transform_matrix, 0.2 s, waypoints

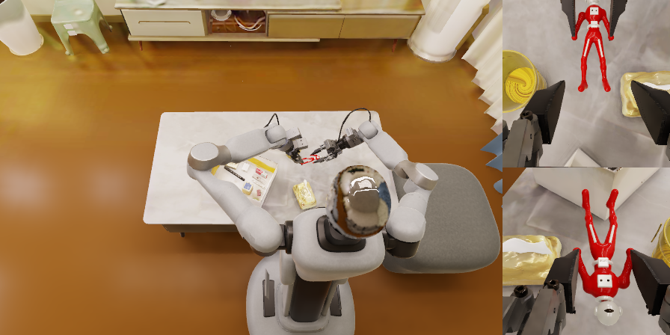R 515 -58 157, -18 80 -57, 97 22 0, 43. L 495 14 209, 11 -50 -86, -97 -23 1, 60. Camera -263 254 1584, 45 0 -89, 0 -100 0
right matrix: -0.131 0.975 -0.180 0.515 0.560 0.223 0.798 -0.058 0.818 0.004 -0.575 0.157; gripper: 0.043
left matrix: 0.201 -0.973 0.112 0.495 -0.833 -0.230 -0.503 0.014 0.516 0.008 -0.857 0.209; gripper: 0.060

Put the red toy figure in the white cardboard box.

right matrix: -0.133 0.975 -0.181 0.514 0.558 0.224 0.799 -0.057 0.819 0.005 -0.574 0.157; gripper: 0.000
left matrix: 0.200 -0.973 0.114 0.496 -0.834 -0.230 -0.501 0.014 0.514 0.005 -0.858 0.209
